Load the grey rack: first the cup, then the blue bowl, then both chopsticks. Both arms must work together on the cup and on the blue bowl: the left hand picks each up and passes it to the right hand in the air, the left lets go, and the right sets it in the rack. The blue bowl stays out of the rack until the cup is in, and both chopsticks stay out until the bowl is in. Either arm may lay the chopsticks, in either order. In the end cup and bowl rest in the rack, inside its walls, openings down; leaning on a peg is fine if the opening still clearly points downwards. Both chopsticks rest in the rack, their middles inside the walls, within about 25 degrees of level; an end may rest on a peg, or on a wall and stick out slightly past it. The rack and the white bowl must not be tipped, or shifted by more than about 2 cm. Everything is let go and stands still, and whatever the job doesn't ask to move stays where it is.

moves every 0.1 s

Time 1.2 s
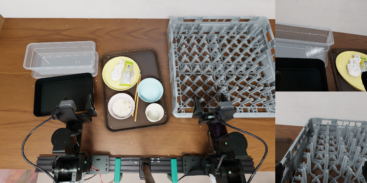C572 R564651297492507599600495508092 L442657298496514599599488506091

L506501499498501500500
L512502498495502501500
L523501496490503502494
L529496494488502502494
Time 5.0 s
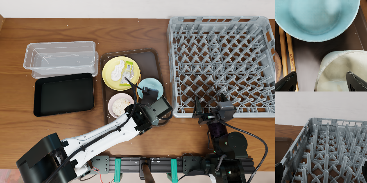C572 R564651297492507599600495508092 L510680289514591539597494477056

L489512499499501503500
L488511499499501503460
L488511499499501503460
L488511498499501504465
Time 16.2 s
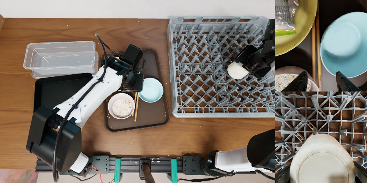C572 R604649328525591533573504432064 L497673313524596513597478488033

R513509498496504495490 L501498504
R511509498496503497490 L501499502
R509510498496503498490
R509510499496503498490
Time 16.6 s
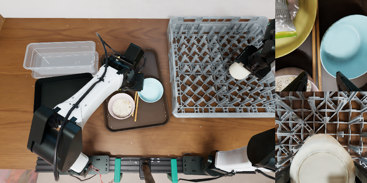C572 R605650328527591531573502431064 L497672313523596513597479487033

R507508499497503498490
R505504499
R503500499
hold
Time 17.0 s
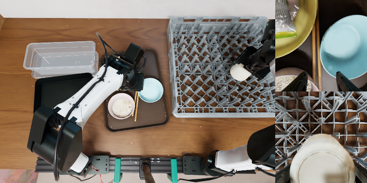C572 R607652328529591528572499430064 L497672313523596513597479487033

hold
hold
hold
R499504499 L499506500499502501500
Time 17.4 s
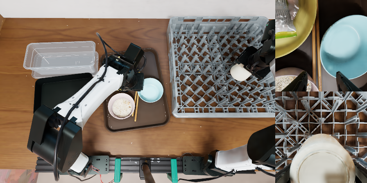C572 R607652328529591528571499430064 L497672313523596513597479487033

R498508496499500501490 L499512501498505501500
R496516492497500501490 L499523501497508502500
R495524488495499502490 L500530503497509501500
R495525489496499502490 L502532503498508500500
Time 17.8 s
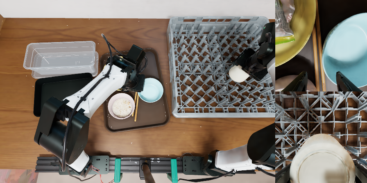C572 R607655327529592528571499430064 L498678314521597510596481482033

R496523491 L502533500498505500500
R496524493 L501531497497503500500
R496525492 L501530494496502500500
R496529491497499501490 L500524494497501500500
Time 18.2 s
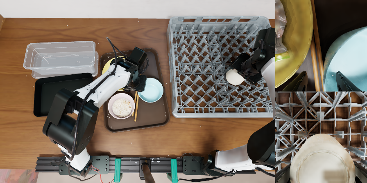C572 R607662327529592528571499430064 L499686318521597511596481478033

R495533490497499501490 L500519495498500499500
R496535491497499501490 L499514493
R495537491496499502490 L498511491
R496534492496499501490 L497510489496500500500
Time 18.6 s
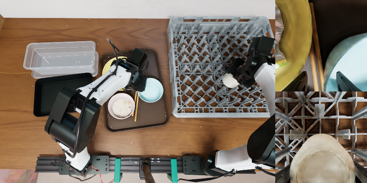C572 R607671327529591528571499430064 L500688319522597512596481477033

R496531493497499501490 L497510490497500500500
R496523494 L497510490497500500467
R497517496498499501490 L497510489496500500467
R497510497499499501490 L498507492497500500490
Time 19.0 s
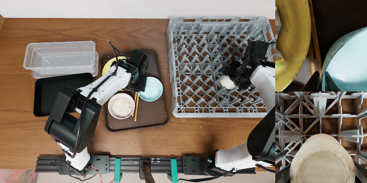C572 R607676327530591529571500430064 L500689318523597511595480477006

R497505498499499500490 L497507493497500501495
R497505496 L497506493497500501495
R497505496 L497506493497500501495
R497505496 L497506493
R497505496 L497506493
R497505496 L497506493
R497505496 L497506493
R497505496 L497506493
R497505496 L497506493
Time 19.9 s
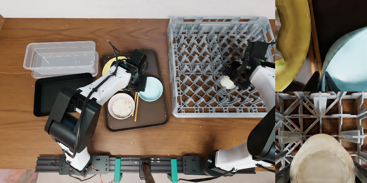C572 R607677327530591529571499429064 L500689318523597511595480477006

R497503497 L497506493
R498502499 L497506493
R498501499 L497506493
L497506493
L497506493
L497506493
L497506493
L497506493
L497506493
R500501499500500500529 L497506493
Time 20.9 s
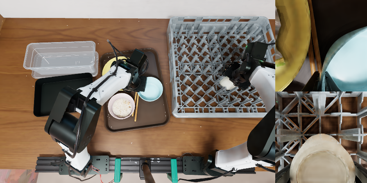C572 R607677327529591529571499429066 L500689318523597511595480477006

R500501499500500500529 L497506493
R500500499500500500523 L497506493
R500497502 L497506493
R500497503 L497506493
R500497503 L497506493
R500493503 L497502493
R500490503 L497497493
R498481503502499501500 L497486495499500500495
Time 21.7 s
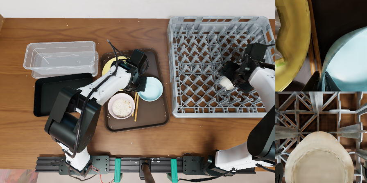C572 R607678325529592527571498429091 L500689318523597511595480477006

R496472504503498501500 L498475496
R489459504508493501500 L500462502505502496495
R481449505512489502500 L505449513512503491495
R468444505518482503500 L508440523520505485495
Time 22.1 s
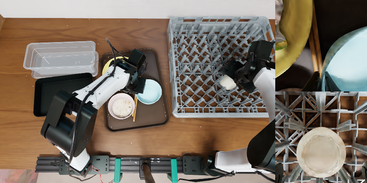C572 R604668324527591533575502433091 L499684315523597509595480476006

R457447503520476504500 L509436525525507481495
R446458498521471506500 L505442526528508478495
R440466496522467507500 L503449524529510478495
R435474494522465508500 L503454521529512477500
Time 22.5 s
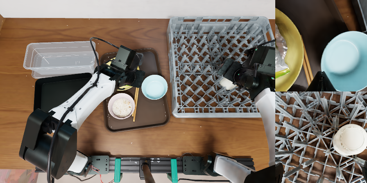C572 R592655324515582556587516453091 L501671323542585532588470464000

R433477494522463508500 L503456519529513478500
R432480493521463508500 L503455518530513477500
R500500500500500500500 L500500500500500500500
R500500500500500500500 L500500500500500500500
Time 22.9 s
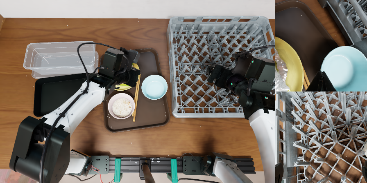C572 R578651322494571570595526482091 L501669326558570542579464451000

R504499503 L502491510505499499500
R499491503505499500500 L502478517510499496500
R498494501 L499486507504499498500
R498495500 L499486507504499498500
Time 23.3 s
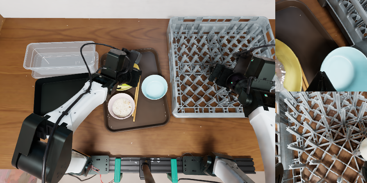C572 R579651323496571571595524481091 L502668327559568544579465449000

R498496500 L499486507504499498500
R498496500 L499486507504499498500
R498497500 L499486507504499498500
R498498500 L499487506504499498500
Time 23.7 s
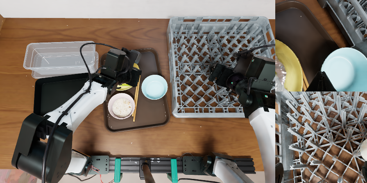C572 R578650323496570572595525482091 L502668328559568545579465450000

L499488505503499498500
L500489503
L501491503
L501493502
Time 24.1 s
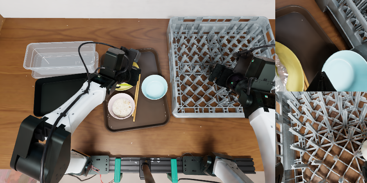C572 R578650323495569572595525482091 L501666329559566546579465449000

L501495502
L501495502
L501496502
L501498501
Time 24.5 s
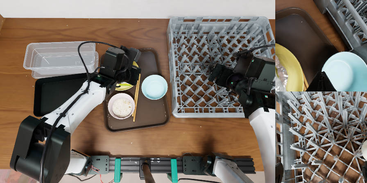C572 R578650323495569572595525482091 L502665329559566547579465449000

hold
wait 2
L500501499498500501514
L499502497496499502507
L498504493492498505507
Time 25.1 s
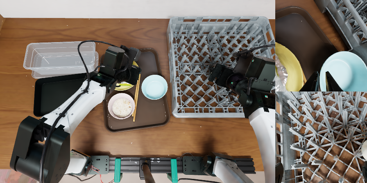C572 R578650323495569572595525482091 L501665328558568545579464451008

L496508490488497507500
L496509489485496509514
L495512488483495510511
L496515489483496511513
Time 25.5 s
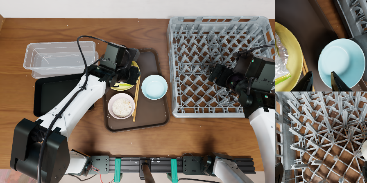C572 R578650323495569572595525482091 L499664325553577536583462459021

L497520489483496511508
L498521492487497509507
L499519494490497508500
L499517496493498506500
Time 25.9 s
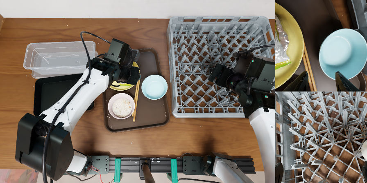C572 R578650323495569572595525482091 L498665322546585526587463467031

L500516497495499505500
L500516497496500505500
L500516497496500505500
L500516497497500505500
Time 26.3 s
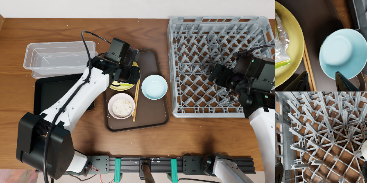C572 R578650323495569572595525482091 L498666322545586525587463468031

L500516497497501504500
L500514497497500503500
L499509497498500502500
L499505497
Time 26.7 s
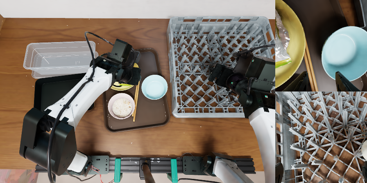C572 R578650323495569572595525482091 L498669321543587523588465469031

L499503498
L499503498
L499503498
L499503498
L499503498
L499503498
L499503498
L499503498
L499502498
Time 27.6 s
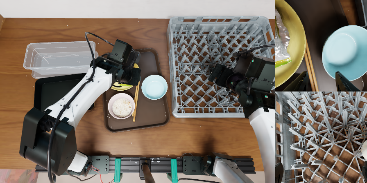C572 R578650323495569572595525482091 L498669321543588523589465469032

hold
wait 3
L501506498498500501500
L502512495497501501500
L505523492495501502500
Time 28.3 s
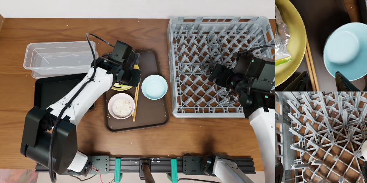C572 R578650323495569572595525482091 L498672320542589521589465470032

L509530489493502503500
L512532492494502502500
L512531496495501502500
L511527500
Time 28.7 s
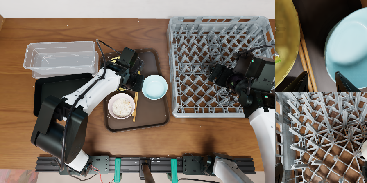C572 R578650323495569572595525482091 L501683318540591513589466470032

L512525502
L510521504
L509518504
L507512505502499500500
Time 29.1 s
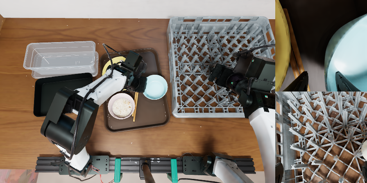C572 R578650323495569572595525482091 L504689318540591512589465470032

L506508505
L504503503
L502502502
L501501502
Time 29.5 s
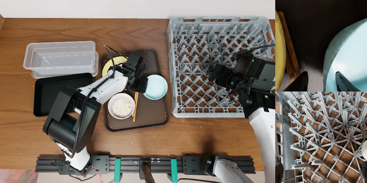C572 R578650323495569572595525482091 L506691319540591514589465470032

L501501502
L501501502501500500468
L501501502501500500468
L501500501500500500490
